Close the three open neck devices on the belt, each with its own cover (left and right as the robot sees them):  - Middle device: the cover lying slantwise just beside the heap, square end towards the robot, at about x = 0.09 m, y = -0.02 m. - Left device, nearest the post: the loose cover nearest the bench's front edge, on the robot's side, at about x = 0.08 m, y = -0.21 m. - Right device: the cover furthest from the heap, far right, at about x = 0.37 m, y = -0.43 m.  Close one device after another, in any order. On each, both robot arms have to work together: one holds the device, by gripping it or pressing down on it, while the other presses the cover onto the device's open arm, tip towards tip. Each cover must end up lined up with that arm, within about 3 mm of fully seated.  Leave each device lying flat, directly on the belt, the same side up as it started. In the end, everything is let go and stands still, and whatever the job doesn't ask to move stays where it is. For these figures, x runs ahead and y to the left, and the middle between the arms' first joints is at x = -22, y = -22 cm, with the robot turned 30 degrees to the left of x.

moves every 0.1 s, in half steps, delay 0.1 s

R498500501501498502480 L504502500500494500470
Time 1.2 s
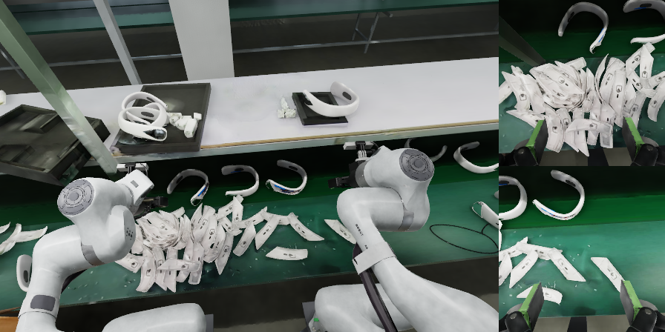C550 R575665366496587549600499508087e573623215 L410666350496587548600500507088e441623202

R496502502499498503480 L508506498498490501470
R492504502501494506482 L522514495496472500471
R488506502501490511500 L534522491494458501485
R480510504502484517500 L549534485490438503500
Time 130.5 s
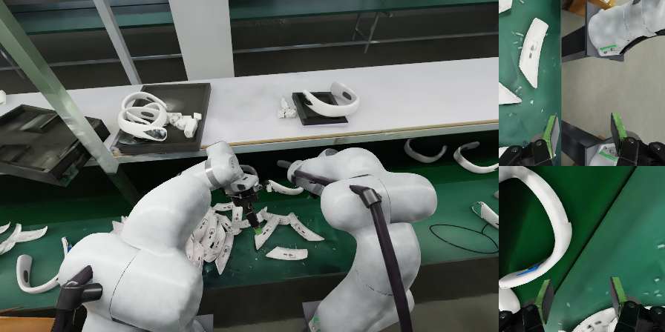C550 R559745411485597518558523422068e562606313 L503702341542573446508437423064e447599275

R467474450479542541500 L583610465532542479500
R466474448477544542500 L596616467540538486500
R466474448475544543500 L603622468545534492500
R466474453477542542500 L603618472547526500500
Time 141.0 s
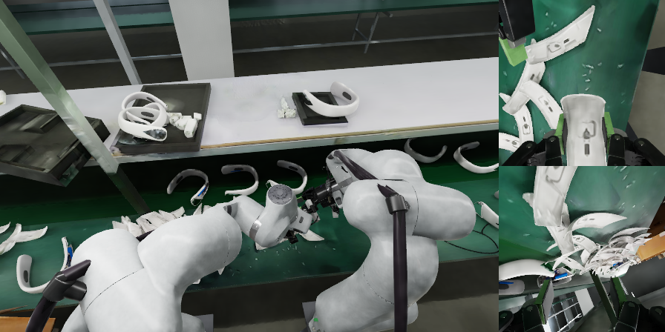C550 R541728379420558489481457412068e572602306 L528716348523597512537502407044e445597265

R471454463441528534500 L466428529483470439490
R471456466443528533500 L480440526478472433490
R471458466444528532500 L492452527472476426490
R471458468446528531500 L498458526468478422490
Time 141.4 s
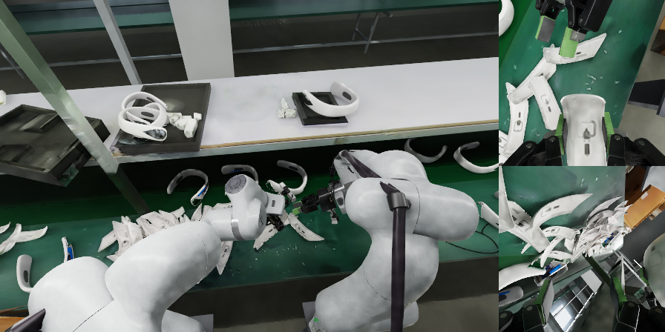C550 R537722372411543486480433429068e573603307 L520708354550586510551480417044e440597258

R472458469449528532500 L506462528462480420490
R472456469449528532500 L511466533461480419490
R476458472451526531500 L517474541459480418490
R477458474452524528500 L518486551456480417490
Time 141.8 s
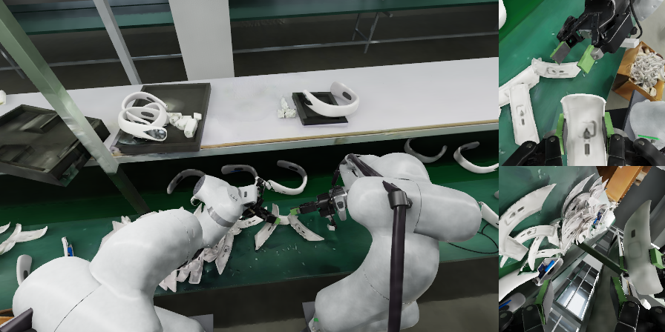C550 R534718368405529488482418446068e574603307 L518705356575566503549448430044e437596262

R478458476455524526500 L518494559454480418490
R479458477458522527500 L518498568452480419490
R479458477460522526500 L518502576452478419490
R482456478460522526500 L518504581451478422490
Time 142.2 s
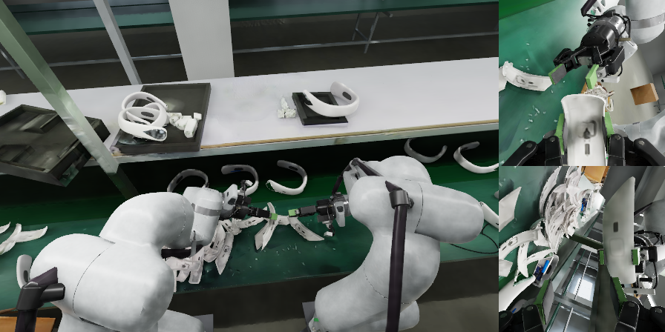C550 R530714363402516493487407464068e575603307 L517705358594535498530417454044e437598276

R486458482464520521500 L517508579457480428490
R488458486467518520500 L514510577462480437490e518568653
R491460491476514515500 L513506568472484452490e519558617
R493460495482510514500 L511502560481486465490
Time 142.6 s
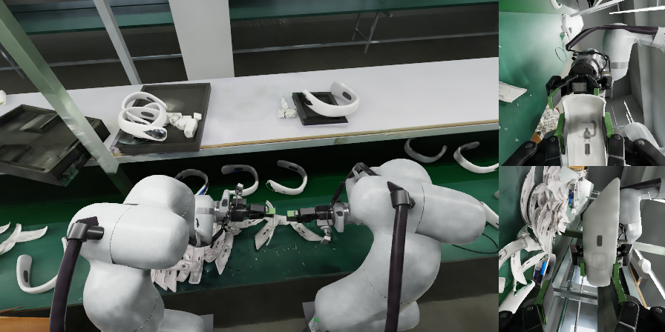C550 R528712360400508499493402479068e575603307 L517707363600503502503402479044e438604296

R496464500488508511500 L515496549493490479490
R497466504491506509500 L515486542499492485490
R500470504490506507500 L513482538503494489490
R501470506492506506500 L513482536504492491490
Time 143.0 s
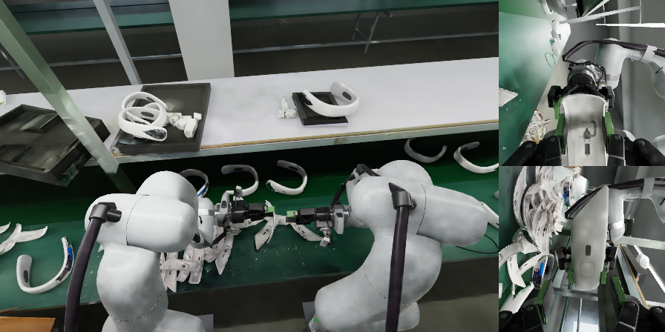C550 R527711359400505500495402483068e576602306 L518708366600495504495401486044e439608304

R501470506492506506500 L512484535504492491490
R500474504494506506500 L511486533504492491490
R501482502 L510490527503496494490
R500492500 L506498520
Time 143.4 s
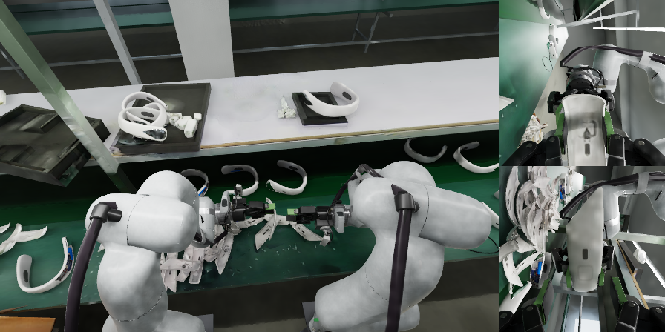C550 R528708360400503502497401486068e576602304 L519706368599492506493401485044e439608305

L502504512
L500504504
R498504501
R498504501
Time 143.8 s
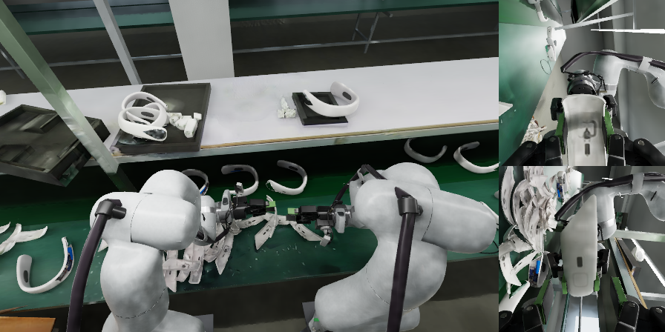C550 R528707360400502503498401487068e576601303 L519707371599491507492401485043e440609306

R498504501
R500504500
R500504500
R500504500
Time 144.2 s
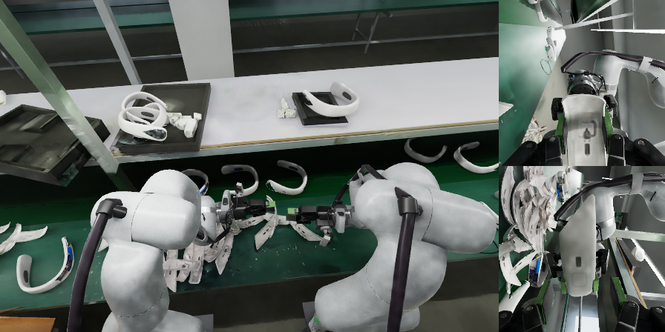C550 R528707360400502503498401487068e576601303 L519707371599491507492402485043e440610306

R500504500
R500504500
R500504500
R500504500
R500504500
R500504500
R500504500
R500504500
R500504500
R494506501
R488506502
R471506502
R456506503
R443508503
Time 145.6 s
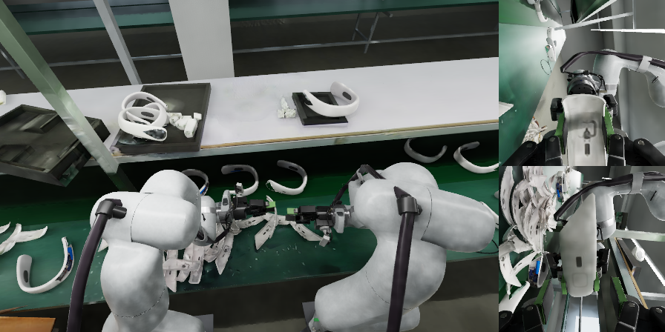C550 R526707360400501503498401487068e575601303 L519707370599491507492402484043e440609306

R437512502500500496500
R449512498
R462508497
R478504498
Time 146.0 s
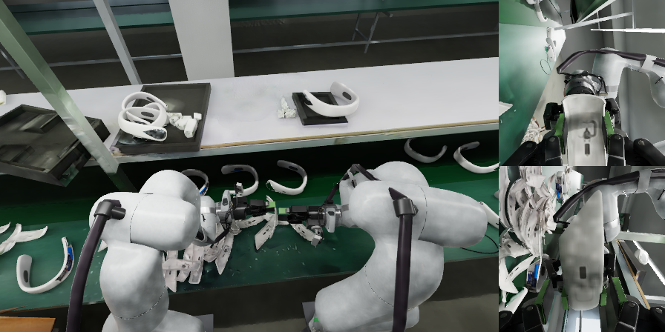C550 R519708360400502503498401487068e574601304 L519706370599491507492402484043e440609306

R488502499
R494500501
R493500499
R493500499
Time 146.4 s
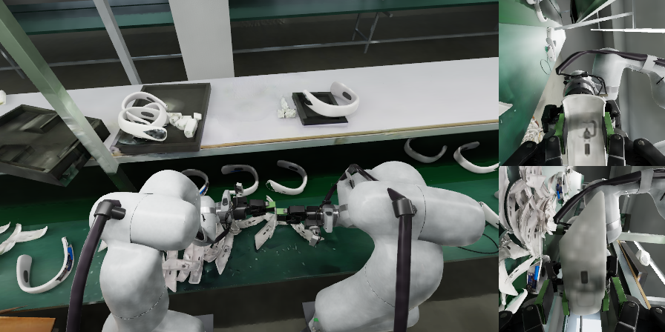C550 R517709360400502503498401488068e573601304 L519706370599491507492402484043e440609306

R495500498
R495496498
R496494497
R499494498
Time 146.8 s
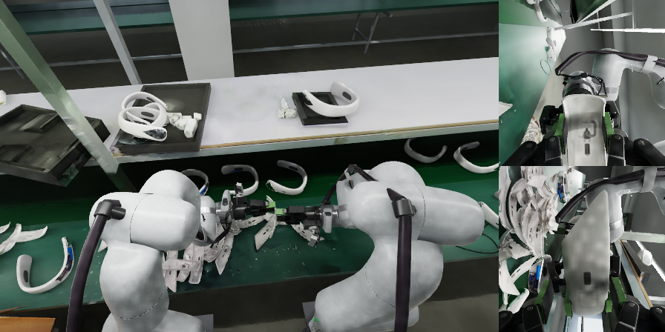C550 R516709360400503503497401488068e573601304 L519706370599491507492402484043e440609306

R501494497
R502496499
hold
hold
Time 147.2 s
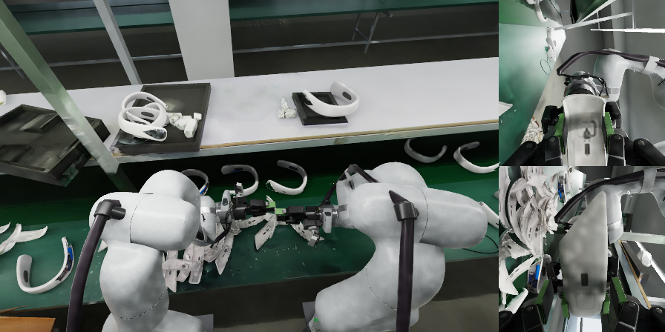C550 R516709360400503503496401487068e573601302 L519706370599491507492402484043e440609306

hold
hold
hold
R503502501500502500460
R503502501500502500460
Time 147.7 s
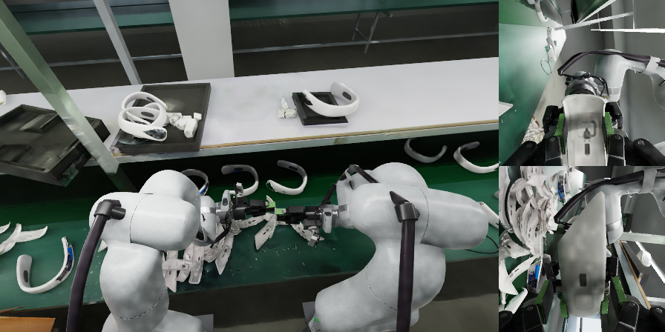C550 R516709360400503503496401487067e573601302 L519706370599491507492402484043e440609306

R501500502500502500460
R501500502500500500460
R500500500500500500460
R500500500500500500460
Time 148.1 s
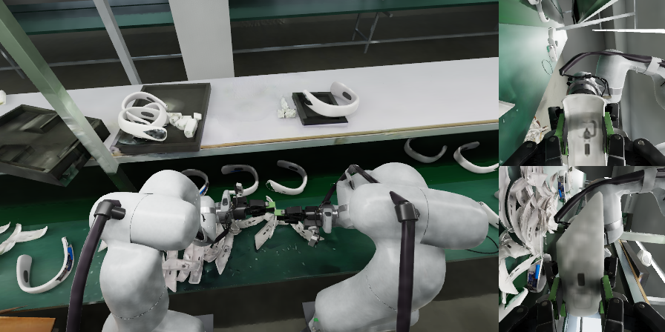C550 R516709360400503504496401487046e573601302 L519707370599492507493401484043e440609306

R500500500500500500460
hold
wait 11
L502498499499500498523
L502498499499500498523
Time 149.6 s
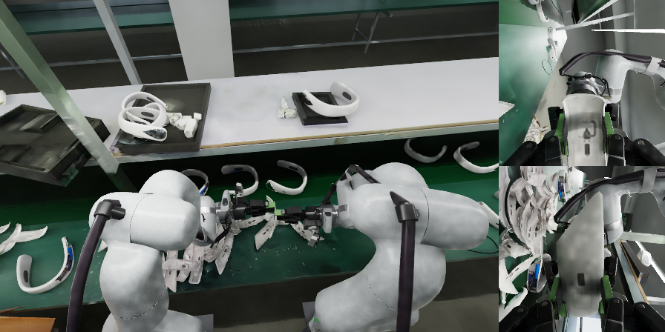C550 R516708360400503504496401487046e573601302 L519707370599492507493402484043e440609306

L502498499499500498523
L501502502500500500518
L497512506500498504506
L491516509498496505500
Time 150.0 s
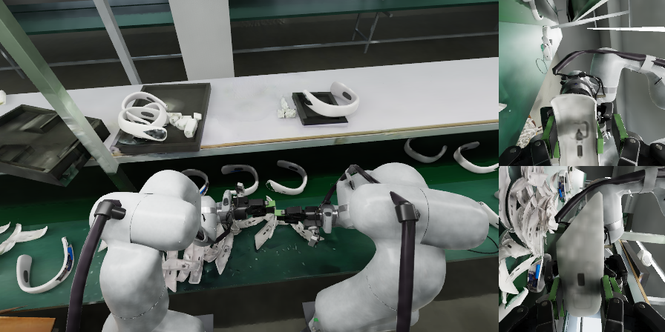C550 R516709360400504504496401487046e573601302 L520705369599489506490402484066e440609306

L491516509498496505500
L493516508498496505500
L497512506
L499508503
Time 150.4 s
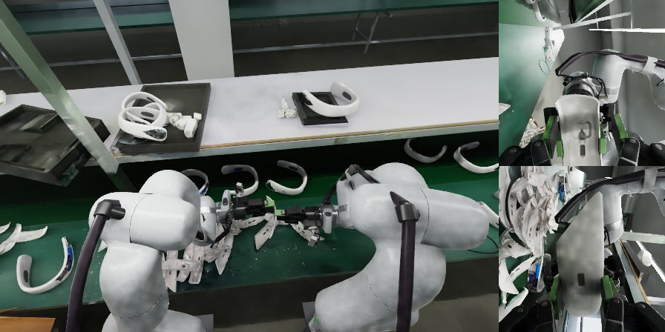C550 R516709360400504504496401487046e573601302 L519706370599490507491402484066e440609306

L499504503
hold
L488502499
L477502499
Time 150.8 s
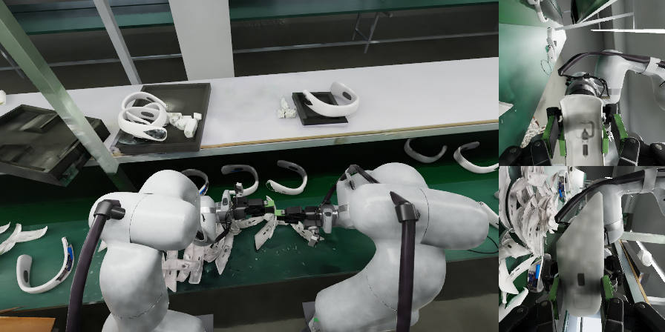C550 R516709360400504504496401487046e573601302 L519706370599491507492402485066e439609306

L445506495
R501500502 L417508490500502500500
R506496503501498497490 L389520496494502519486
R511494503501496493490 L372530502487502536486
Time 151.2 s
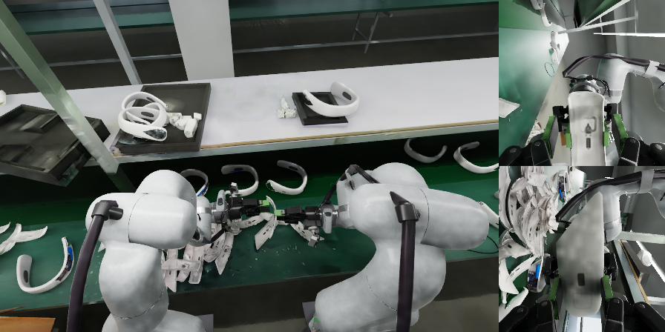C550 R516709360400504504496401487046e573600302 L510709372599494510495401486066e437609305

R519490506502492487490 L372536514483500554486
R524488507504490482490 L378530522483498566500
R530484505503486480490 L387524531488498572500
R532482501502486478490 L392522535490496575500
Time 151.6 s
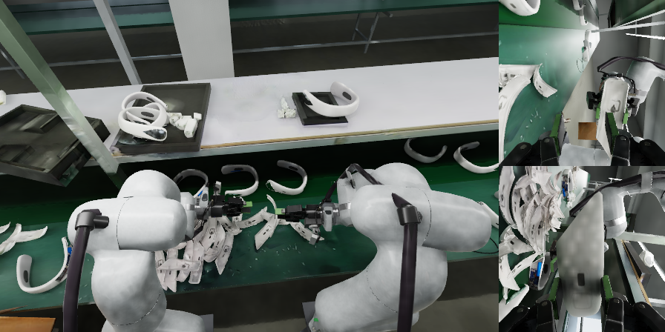C550 R517708362400507503493401485046e573600300 L492718376597520512520402495052e434606301

R536482499501484477490 L398524538494494574500
R535484497501484477490 L403528540496492570500
R535484497501486477490 L413530542499492566500
R535486497501486477490 L418532541502492563500
